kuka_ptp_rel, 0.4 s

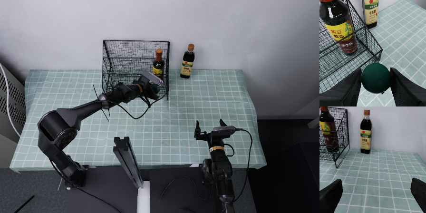R joints -2 0 2 -2 15 -4, 185 -295 168, 97 0 -25, 2 -100 9, 100. L joints -45 98 -73 -2 18 -3, 354 -46 201, 56 -51 -66, -66 -75 1, 38. Camera -177 -48 937, 50 -3 -86, -2 -100 2

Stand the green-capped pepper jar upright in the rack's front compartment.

L: PTP_REL {A1 12.25, A2 -5.97, A3 1.21, A4 0.96, A5 4.83, A6 -1.29}
L: GRIP(0.0)
